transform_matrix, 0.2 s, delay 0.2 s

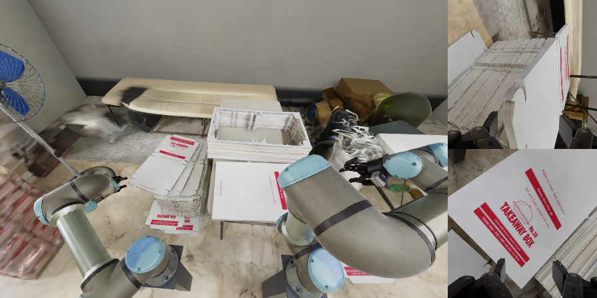R 369 -508 269, 34 32 -88, 50 73 46, 60. L 535 822 -222, 68 -57 -47, 36 -30 88, 75. Camera -124 37 912, 69 4 -72, 7 -100 2
right matrix: -0.794 0.503 0.341 0.369 0.602 0.730 0.324 -0.508 -0.086 0.463 -0.882 0.269; gripper: 0.060
left matrix: 0.644 0.359 0.676 0.535 0.765 -0.300 -0.569 0.822 -0.001 0.884 -0.468 -0.222; gripper: 0.075

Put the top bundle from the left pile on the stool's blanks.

right matrix: -0.794 0.503 0.342 0.369 0.602 0.730 0.324 -0.508 -0.086 0.463 -0.882 0.269
left matrix: 0.646 0.358 0.674 0.541 0.763 -0.300 -0.572 0.817 -0.002 0.884 -0.467 -0.243
